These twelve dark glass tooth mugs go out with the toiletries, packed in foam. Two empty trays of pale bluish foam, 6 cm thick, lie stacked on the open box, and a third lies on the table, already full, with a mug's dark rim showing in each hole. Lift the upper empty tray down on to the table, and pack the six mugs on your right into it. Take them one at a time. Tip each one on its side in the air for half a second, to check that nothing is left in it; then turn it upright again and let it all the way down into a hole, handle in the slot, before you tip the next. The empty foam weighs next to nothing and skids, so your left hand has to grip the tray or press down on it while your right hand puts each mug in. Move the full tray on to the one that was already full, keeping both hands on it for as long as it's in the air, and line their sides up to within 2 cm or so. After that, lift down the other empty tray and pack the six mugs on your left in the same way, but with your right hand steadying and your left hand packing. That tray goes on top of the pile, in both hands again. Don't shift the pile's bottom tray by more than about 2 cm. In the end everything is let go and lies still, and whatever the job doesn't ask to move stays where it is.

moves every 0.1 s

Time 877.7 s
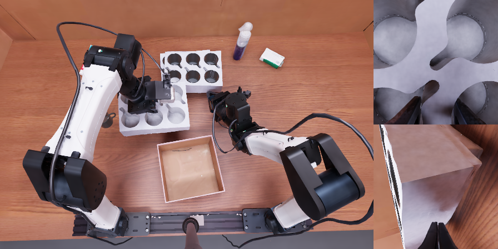C571 R519675342462546580524589460000 L472658319530595502506501400029

R495497516
R496497515
R496498514
R496499515
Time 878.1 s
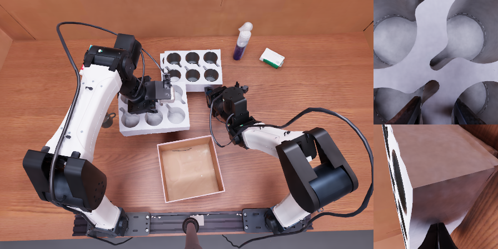C571 R517675347462546580524589461000 L472658319530595502506501400029

R496499515
R496498515
R496498515
R496498516
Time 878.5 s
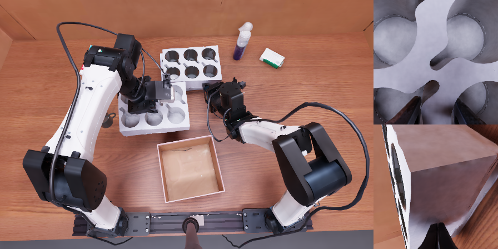C571 R515675351461546580524589461000 L472658319530595502506501400029

R497498516
R497498516
R498498516
R498499514
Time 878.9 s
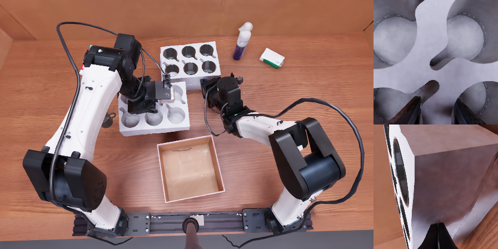C571 R513674355461546580524589461000 L472658319530595502506501400029

R500500512
R501501509
R503501506
R503501505
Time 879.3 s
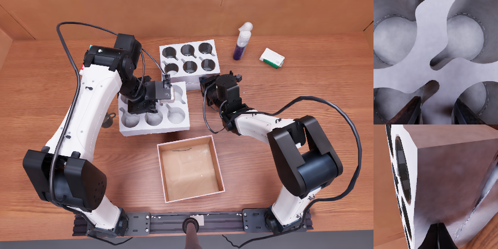C571 R513674356461545580524589461000 L472658319530595502506501400029

R503501505
R503501505
R503501505
R503501504
R503502502
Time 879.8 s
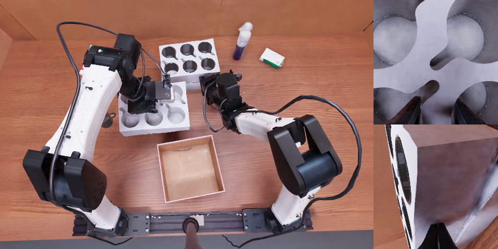C571 R513674357461546580523589461000 L472658319530595502506501400029

R503502501
R503502501
R503502501
R503502501
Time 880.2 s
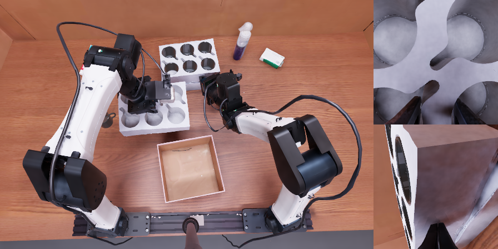C571 R513674357460546580524589461000 L472658319530595502506501400029

R503502501
R503501501
R502502501
R502501501
R502501500
R502501500
R502501500
R502501500
R502501500
hold
R502501500
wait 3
R506499492
R511496484
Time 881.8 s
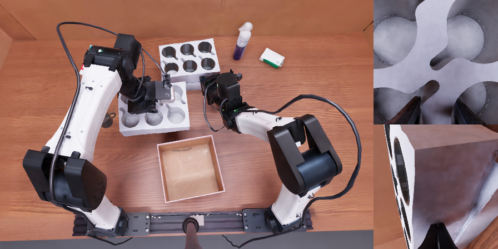C571 R513674357461546580524589461000 L472658319530595502506501400029

R519493469
R517481456501497501500
R515465451503495502500
R517462450502494502500
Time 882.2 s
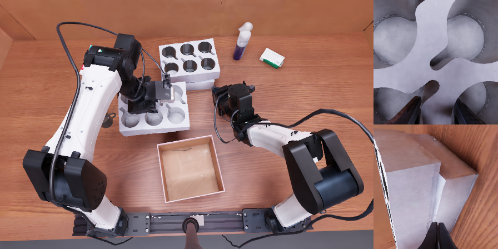C571 R524676347468551580525586455000 L472658319530595502506501400029

R524468448498495500500
R527473446495494499500
R528472446494494499500 L511500503499501500490
R526471447495494500500 L522500506
